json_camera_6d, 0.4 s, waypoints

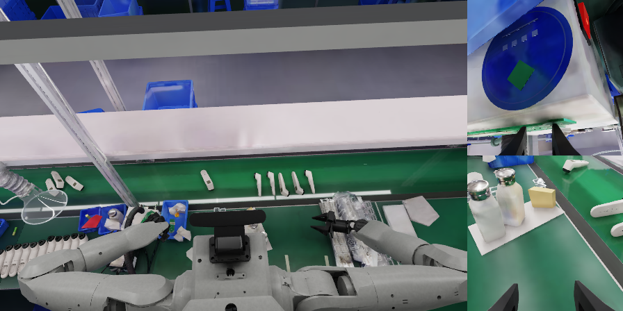R 383 321 1272, -88 -1 48, 31 -79 53, 42. L -431 340 1330, -55 16 82, -60 61 -52, 19. Camera 1400, -2 -57 -82
{"right": {"position": [0.383, 0.321, 1.272], "rotation": [-0.375, -0.613, -0.696, 0.306, -0.790, 0.531], "gripper": 0.042}, "left": {"position": [-0.431, 0.340, 1.330], "rotation": [0.584, 0.778, 0.234, -0.600, 0.607, -0.521], "gripper": 0.019}}

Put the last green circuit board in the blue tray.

{"right": {"position": [0.383, 0.321, 1.272], "rotation": [-0.374, -0.612, -0.697, 0.306, -0.791, 0.530], "gripper": 0.042}, "left": {"position": [-0.426, 0.330, 1.337], "rotation": [0.538, 0.821, 0.191, -0.679, 0.556, -0.480], "gripper": 0.019}}
